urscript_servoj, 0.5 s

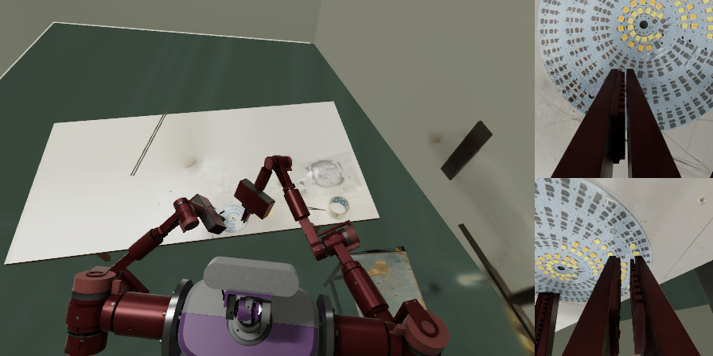R joints 160 -110 -112 -28 42 109 71, 458 91 29, -40 30 -87, -59 -81 -1, 5. L joints 59 74 -47 -110 -34 93 -4, 450 189 18, 28 -33 -90, -77 -64 0, 0. Camera -92 -26 1171, 56 3 -83, 10 -99 3
servoj([2.7858, -1.9203, -1.9530, -0.4930, 0.7415, 1.9100, 1.2460]) # right
rq_move(242) # right
servoj([1.0382, 1.2956, -0.8238, -1.9266, -0.6011, 1.6310, -0.0647]) # left
rq_move(255) # left

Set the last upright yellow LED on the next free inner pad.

servoj([2.7922, -1.9161, -1.9418, -0.5240, 0.7429, 1.9443, 1.2665]) # right
rq_move(125) # right
servoj([1.0133, 1.3071, -0.8269, -1.9223, -0.6179, 1.6662, -0.0724]) # left
